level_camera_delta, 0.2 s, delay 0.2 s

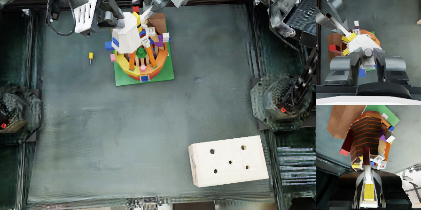R -23 626 408, -38 87 -32, 68 3 -74, 8. L -91 562 342, 52 86 0, 1 0 -100, 17. Camera 901, 0 97 23, 100 0 0

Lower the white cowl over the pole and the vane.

R500500500500500500492 L506499507500500500483
